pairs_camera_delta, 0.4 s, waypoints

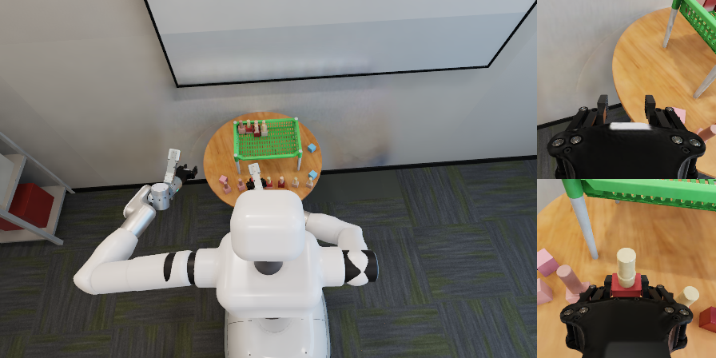R -62 7 1442, -19 -41 89, 97 -23 10, 31. L -336 -46 1348, 20 -44 88, 97 18 -13, 38. Camera 1340, -2 -48 -88

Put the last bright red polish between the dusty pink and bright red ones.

R: position x=+0 y=+12 z=+22 grip=-31 | L: position x=+0 y=+0 z=+0 rotation rx=+0.0 ry=-0.1 rz=+0.0 grip=-1
